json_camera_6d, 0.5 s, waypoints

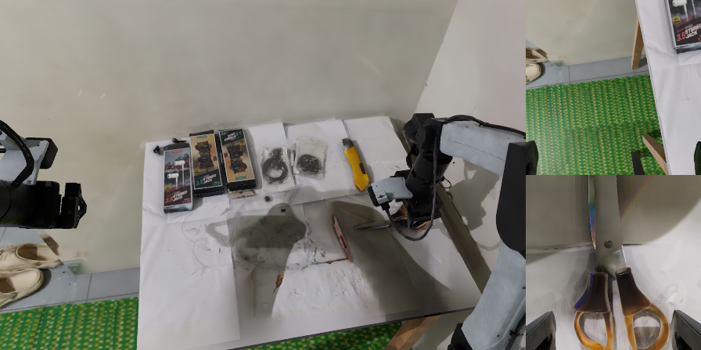R 328 83 826, 0 65 76, -15 -75 64, 72. L -347 53 588, -4 15 99, 100 2 4, 97. Camera 742, 0 -62 -79
{"right": {"position": [0.328, 0.083, 0.826], "rotation": [-0.988, 0.117, -0.097, -0.152, -0.754, 0.639], "gripper": 0.072}, "left": {"position": [-0.347, 0.053, 0.588], "rotation": [0.011, -0.989, 0.147, 0.999, 0.017, 0.042], "gripper": 0.097}}

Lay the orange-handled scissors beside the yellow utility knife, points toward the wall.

{"right": {"position": [0.330, 0.074, 0.816], "rotation": [-0.988, 0.120, -0.093, -0.152, -0.772, 0.617], "gripper": 0.073}, "left": {"position": [-0.347, 0.052, 0.588], "rotation": [0.010, -0.989, 0.147, 0.999, 0.017, 0.043], "gripper": 0.098}}
